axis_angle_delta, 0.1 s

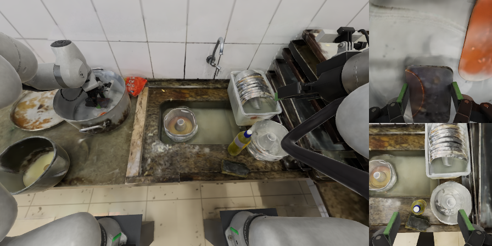R 351 -337 541, 49 1 -87, 2 -100 0, 91. L 629 416 177, 0 0 -100, -100 9 0, 70. Camera 73 1 864, 51 -6 -86, -4 -100 5

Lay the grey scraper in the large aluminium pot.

left position: 0.1 0.2 -0.7; rotation: 0.99 -0.11 0.07 0.5; gripper: 6.0
